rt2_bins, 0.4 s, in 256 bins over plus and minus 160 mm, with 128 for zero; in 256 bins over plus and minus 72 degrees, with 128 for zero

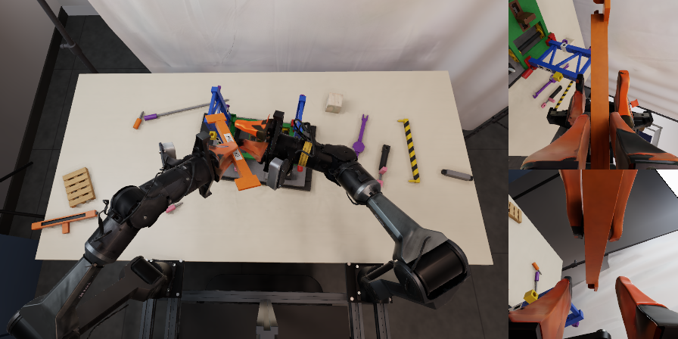R 301 45 357, 31 95 -2, 41 -12 90, 45. L 252 71 381, 64 -67 -39, 43 -11 90, 16. Camera 2 -3 980, 33 3 -94, 2 -100 -3

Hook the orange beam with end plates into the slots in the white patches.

0 128 128 128 128 128 128 141 128 128 128 128 128 128 255
